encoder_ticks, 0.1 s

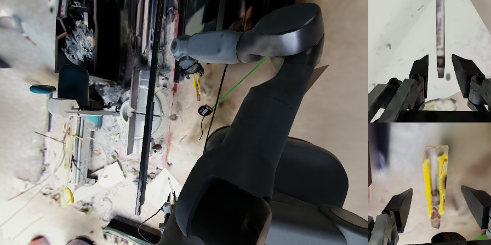R joints -94 29 27 81 145 -28 50, 166 -511 64, -6 16 -98, -94 -34 0, 61. L joints 31 -28 81 -92 -36 -2 -6, 181 212 15, 21 -45 -87, -91 -42 0, 28. Camera 45 -365 954, 15 12 -98, -97 -18 -17
977,2373,2351,2972,3700,1733,2614,61,2405,1734,2973,996,1636,2026,1974,28

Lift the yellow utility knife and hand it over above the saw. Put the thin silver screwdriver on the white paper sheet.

978,2374,2350,2972,3700,1733,2616,62,2403,1742,2972,984,1638,2032,1973,28
